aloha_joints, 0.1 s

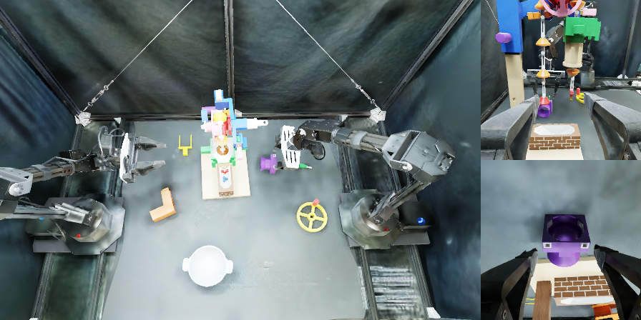R joints -41 3 31 -166 -44 -48, 210 -160 70, 2 27 -96, -100 1 -2, 60. L joints 71 -15 70 67 -87 -35, 148 205 243, 3 -98 19, -100 -2 5, 48. Camera -251 -6 1043, 43 -2 -90, -2 -100 2
[1.236, -0.256, 1.227, 1.168, -1.517, -0.607, 0.79, -0.717, 0.049, 0.538, -2.898, -0.772, -0.846, 0.99]

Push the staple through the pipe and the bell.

[1.236, -0.256, 1.227, 1.168, -1.517, -0.607, 0.80, -0.719, 0.043, 0.538, -2.729, -0.684, -0.852, 1.00]
